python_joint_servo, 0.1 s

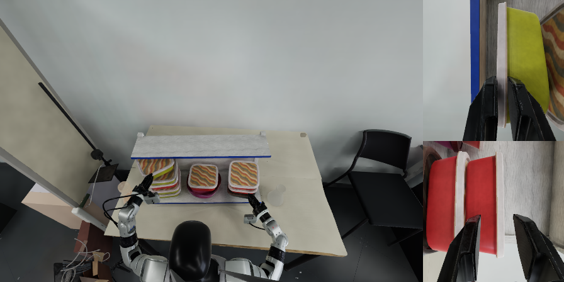R joints -9 -39 -28 7 -49 -53 11, 318 -225 150, 86 51 0, -3 5 100, 29. L joints -25 46 33 -22 26 -13 -47, 340 224 292, 95 -31 0, 0 0 -100, 9. Camera -78 -62 1016, 65 3 -76, 2 -100 -1
right.servo_j([-0.152, -0.688, -0.483, 0.117, -0.848, -0.932, 0.187])
right.gripper.move(0.029)
left.servo_j([-0.433, 0.800, 0.569, -0.385, 0.452, -0.233, -0.818])
left.gripper.move(0.009)

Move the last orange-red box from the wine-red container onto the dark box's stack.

right.servo_j([-0.162, -0.592, -0.396, -0.035, -0.809, -0.820, 0.325])
left.gripper.move(0.000)
